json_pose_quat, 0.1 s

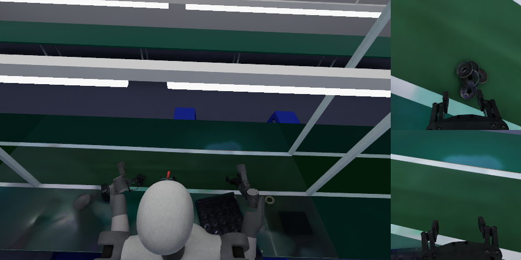R 468 -323 212, 80 20 -56, 28 -96 5, 70. L 490 358 65, 54 2 -84, 43 -86 26, 50. Camera -127 -54 1246, 70 -1 -71, 2 -100 3
{"right": {"position": [0.468, -0.323, 0.212], "rotation": [0.045, -0.873, -0.134, -0.466], "gripper": 0.070}, "left": {"position": [0.490, 0.358, 0.065], "rotation": [0.066, 0.925, 0.254, 0.276], "gripper": 0.050}}

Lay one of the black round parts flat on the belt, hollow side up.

{"left": {"position": [0.510, 0.365, 0.061], "rotation": [0.115, 0.901, 0.374, 0.189], "gripper": 0.049}}
